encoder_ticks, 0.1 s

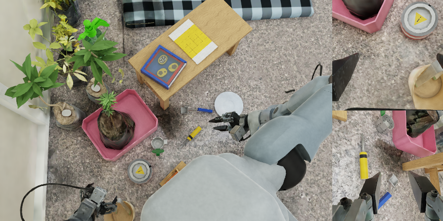R joints -38 3 -81 103 -20 10 37, 179 -300 171, 55 55 -63, 75 1 66, 37. L joints 41 -9 45 -124 -32 23 8, 255 175 208, 25 -45 -86, -93 -36 -8, 94. Camera 96 18 1436, 19 -16 -97, -65 -76 0
1615,2079,1131,3220,1815,2166,2472,37,2517,1947,2558,636,1681,2309,2135,94

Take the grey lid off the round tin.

1613,2045,1129,3208,1848,2227,2463,38,2498,1894,2560,656,1737,2350,2188,95
